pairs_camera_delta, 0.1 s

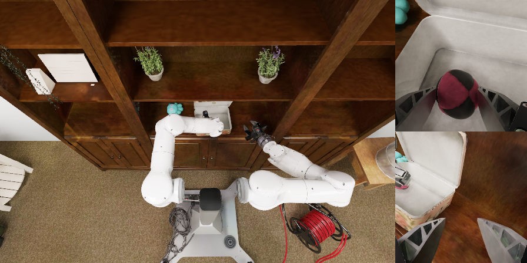R 323 -41 1295, -34 -57 75, 82 -57 -6, 45. L 46 -72 1445, -17 -16 97, 95 -27 13, 46. Camera 1264, -1 -49 -87

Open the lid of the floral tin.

R: grip=-1 | L: position x=+0 y=+0 z=+0 rotation rx=+0.0 ry=+0.0 rz=-0.1 grip=+16
